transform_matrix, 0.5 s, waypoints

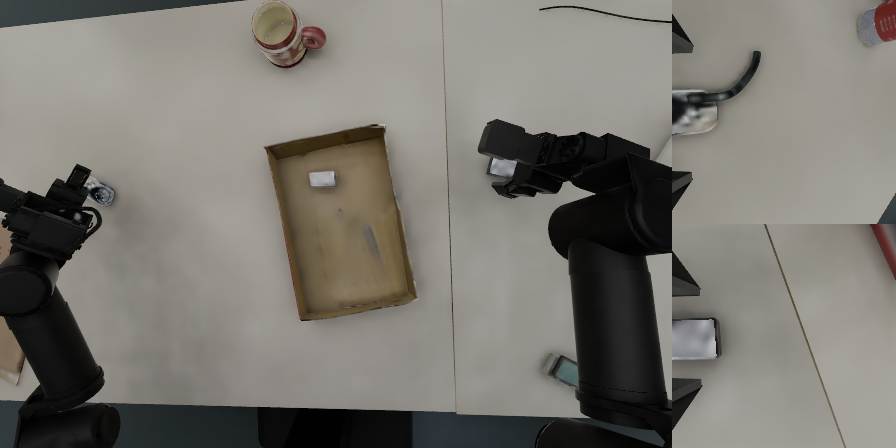R 522 -416 34, 7 23 -97, 95 -31 0, 63. L 499 424 71, 34 51 -79, 84 -55 0, 84. Camera 447 -197 739, -3 13 -99, -2 -99 -13
right matrix: 0.301 0.951 0.073 0.522 0.922 -0.310 0.233 -0.416 0.245 -0.003 -0.970 0.034; gripper: 0.063
left matrix: 0.433 0.835 0.339 0.499 0.660 -0.550 0.511 0.424 0.613 0.002 -0.790 0.071; gripper: 0.084

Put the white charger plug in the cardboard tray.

right matrix: 0.299 0.951 0.079 0.524 0.924 -0.309 0.227 -0.415 0.240 0.006 -0.971 0.019; gripper: 0.021
left matrix: 0.433 0.835 0.339 0.499 0.661 -0.550 0.511 0.424 0.613 0.003 -0.790 0.071; gripper: 0.085
